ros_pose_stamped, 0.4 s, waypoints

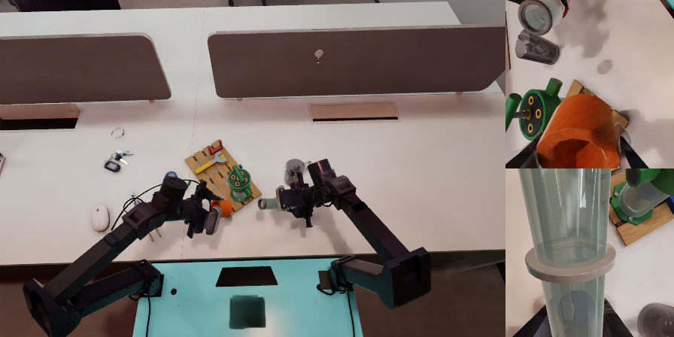R 221 -143 108, 11 56 -82, 98 9 20, 35. L 195 82 162, 26 -69 -67, -74 30 -60, 58. Camera -112 -27 968, 48 0 -88, -3 -100 -1
right_pose: {position: {x: 0.2212, y: -0.1428, z: 0.1084}, orientation: {x: -0.622, y: -0.724, z: -0.260, w: 0.144}}
right_gripper: {position: 0.0349}
left_pose: {position: {x: 0.1946, y: 0.0818, z: 0.1619}, orientation: {x: 0.435, y: -0.804, z: 0.402, w: 0.054}}
left_gripper: {position: 0.0575}

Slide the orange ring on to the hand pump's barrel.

right_pose: {position: {x: 0.2232, y: -0.1363, z: 0.1115}, orientation: {x: -0.607, y: -0.729, z: -0.277, w: 0.153}}
right_gripper: {position: 0.0000}
left_pose: {position: {x: 0.1886, y: 0.0391, z: 0.1887}, orientation: {x: 0.401, y: -0.757, z: 0.502, w: 0.121}}
left_gripper: {position: 0.0172}
